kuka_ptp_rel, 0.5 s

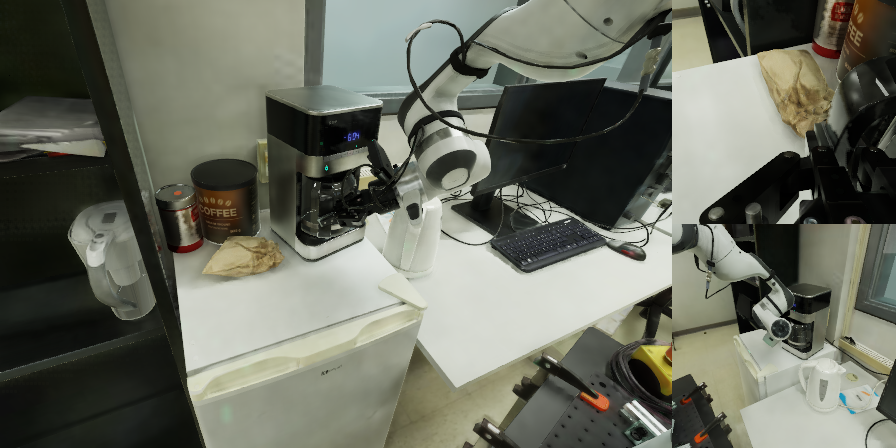R joints 2 26 -2 -121 104 132 36, 653 133 272, 52 71 -48, 82 -58 4, 15. Camera 159 496 658, 65 -52 -55, -59 -81 7

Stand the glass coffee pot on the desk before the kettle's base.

PTP_REL {A1 -1.33, A2 -6.65, A3 -0.43, A4 -9.90, A5 -1.33, A6 -2.50, A7 -3.17}
GRIP(0.0)
